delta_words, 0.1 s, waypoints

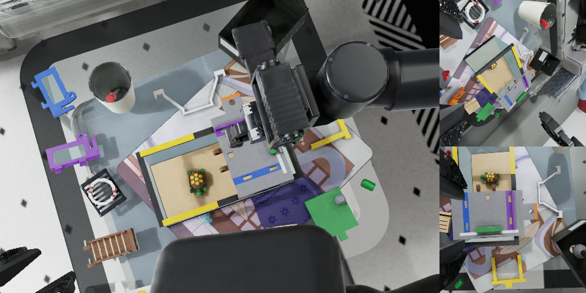R 74 905 220, -1 100 8, 96 -1 28, 54. L -258 909 11, 63 52 58, 78 -49 -39, 82. Camera 1174, 0 98 21, 100 0 0

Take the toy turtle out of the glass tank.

R left 23 down 25 near 19 tipnear 1 ccw 2 close 1 L right 0 tipaway 0
